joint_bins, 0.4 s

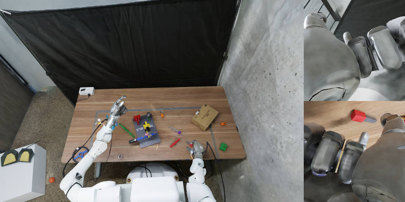R joints -99 -27 -2 -142 -42 -49 7, 376 -295 54, 32 28 -90, -65 76 0, 32, tips -42 -144 232, -41 -186 234, -13 -144 130, 6 -146 130, 25 -150 123. L joints 44 61 32 -111 -92 -23 -11, 574 172 442, 10 -74 66, 93 -16 -32, 40, tips -39 138 236, -38 186 236, -12 143 138, 9 144 134, 28 149 125. Camera -86 2 1391, 56 -1 -83, -4 -100 -2

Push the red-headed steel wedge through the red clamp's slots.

149 126 127 153 135 137 128 76 129 127 128 128 129 128 128 128 128 128 128 128 128 128 128 128 128 128 128 128 128 128 117 128 128 128 128 128 128 128 128 128 128 128 128 128 128 128
